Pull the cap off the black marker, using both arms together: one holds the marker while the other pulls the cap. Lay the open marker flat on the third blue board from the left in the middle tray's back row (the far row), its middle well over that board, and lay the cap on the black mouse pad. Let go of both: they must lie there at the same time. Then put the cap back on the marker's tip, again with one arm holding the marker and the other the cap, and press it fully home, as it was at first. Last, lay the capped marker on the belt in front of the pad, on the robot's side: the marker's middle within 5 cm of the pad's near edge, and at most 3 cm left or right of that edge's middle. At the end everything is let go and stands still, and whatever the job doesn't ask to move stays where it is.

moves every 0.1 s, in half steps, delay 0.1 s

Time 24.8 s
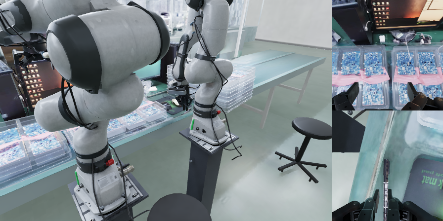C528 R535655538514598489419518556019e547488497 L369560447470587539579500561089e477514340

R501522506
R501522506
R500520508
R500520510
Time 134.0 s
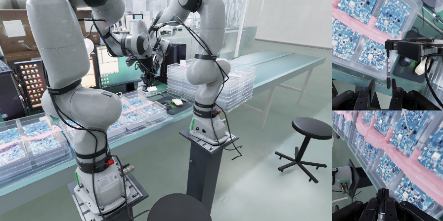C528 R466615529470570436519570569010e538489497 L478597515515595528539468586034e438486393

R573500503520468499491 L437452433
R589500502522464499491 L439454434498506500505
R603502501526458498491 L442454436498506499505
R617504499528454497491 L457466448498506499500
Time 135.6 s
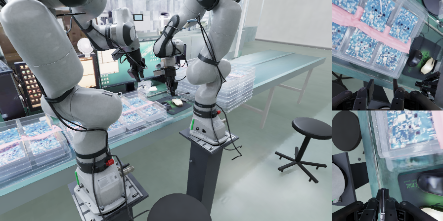C528 R514629534515595472452532582010e553485478 L465587502515595527540469586039e432486373

R554576502516472508491
R550586505516472508491
R540570503512478506491
R537576502510478506491
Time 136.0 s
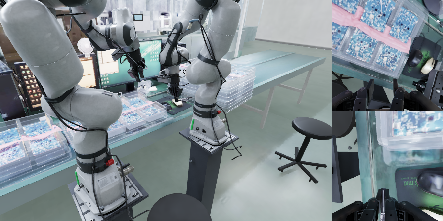C528 R520639535514597481442524578010e551485481 L465587502515595527540469586039e432486373

R536582504510478508491
R534582504510480508491
R534580498505484505491
R527574494503490505491
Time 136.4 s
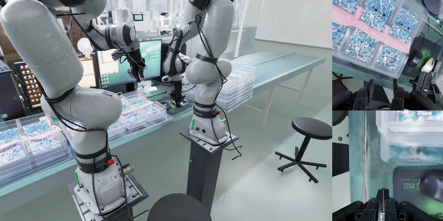C528 R523650536512598487435518574010e546487490 L465587502515595527540469586039e432486373

R521558493503492503491
R519546493500494502491
R517528494
R514514499
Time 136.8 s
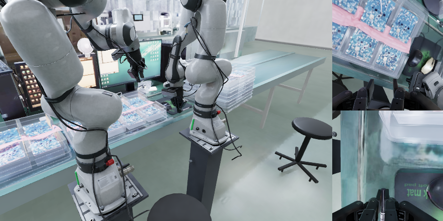C528 R524657535511599487433517573010e541489499 L465587502515595527540469586039e432486373

R511504504502498501517
R510500506502498501517
R510498506502498501517
R509498504502498501507
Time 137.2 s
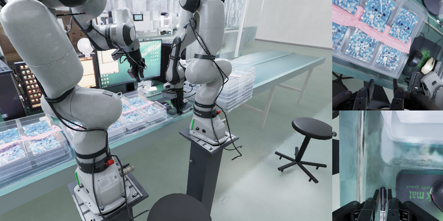C528 R524659534511599487433517572023e540490501 L465587502515595527540469586039e432486373

R509498502
R506500499
R503500495
R503500493
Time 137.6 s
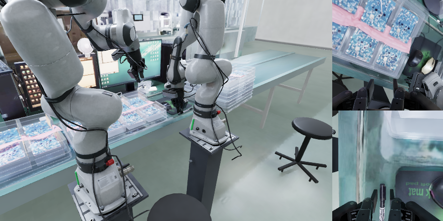C528 R525658536511599488433516572026e541490501 L465587502515595527540469586039e432486374

R501500494
R501498496
hold
R497468503500500500505
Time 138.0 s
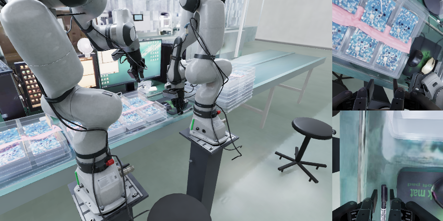C528 R525659535511599488433516572026e541489500 L465587502515595527540469586039e432486374

R494440508500500500505
R497412513497500497515
R497400515495500495511
R497400515495500495509
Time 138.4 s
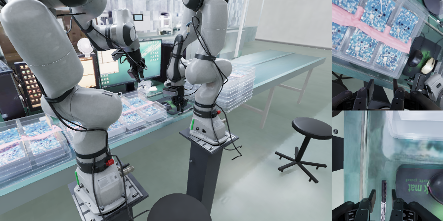C528 R526652537513598488433517572042e545487493 L465587502515595527540469586039e432486374

R494412512493500497500
R493438504494500499500
R492450500492502500508
R494458499491502498508
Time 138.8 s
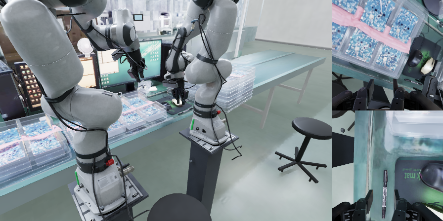C528 R526642539514598488432518572043e552485482 L465587502515595527540469586039e432486374

R494460499491502498507
R492462500491500498500
R490464500492500500500
R490466500492500500500
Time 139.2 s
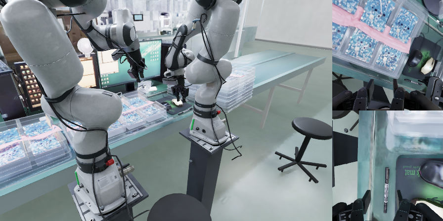C528 R527639540515598487433520571050e554485479 L465587502515595527540469586039e432486374

R489466498492502500500
R489468498492502500500
R489472496492502500500
R488478494492502502500
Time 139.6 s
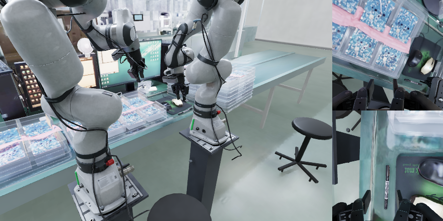C528 R527636541516598487433521571050e555485477 L465587502515595527540469586039e432486374

R488482493492502502500
R488484493492500502500
R488486493492500502500
R488486493492500502500
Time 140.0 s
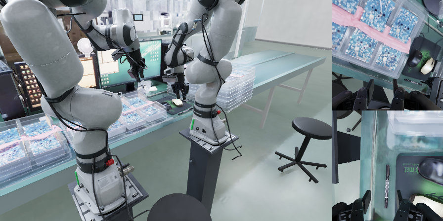C528 R527635541516598486433521571050e555485476 L465587502515595527540469586039e432486374

R488488494
R491492496
R493496496
R495500497
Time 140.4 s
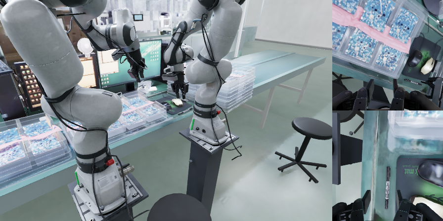C528 R526634541515597483433522571050e555485476 L465587502515595527540469586039e432486374

R497502497
hold
hold
hold
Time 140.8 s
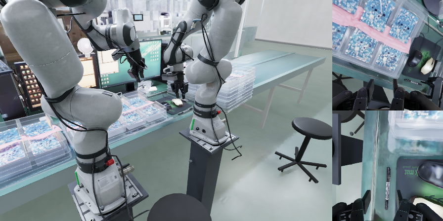C528 R525634540515597483433523570050e555485476 L465587502515595527540469586039e432486374

hold
hold
hold
hold
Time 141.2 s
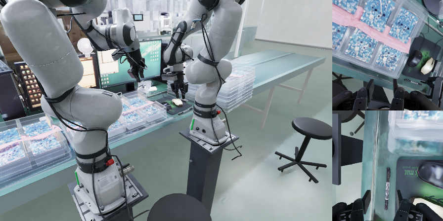C528 R525634540515597483433523570050e555485476 L465587502515595527540469586039e432486374

hold
hold
hold
hold
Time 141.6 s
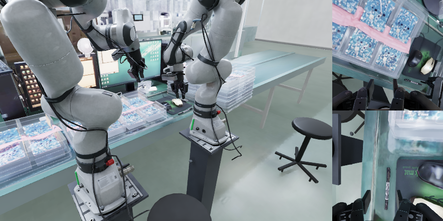C528 R525634540515597483433523570050e555485476 L465587502515595527540469586039e432486374

hold
hold
hold
hold
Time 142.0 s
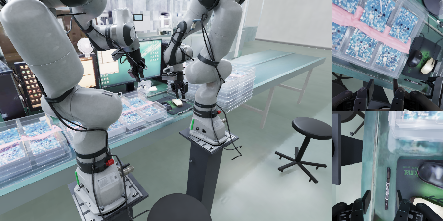C528 R525634540515597483433523570050e555485476 L465587502515595527540469586039e432486374

done
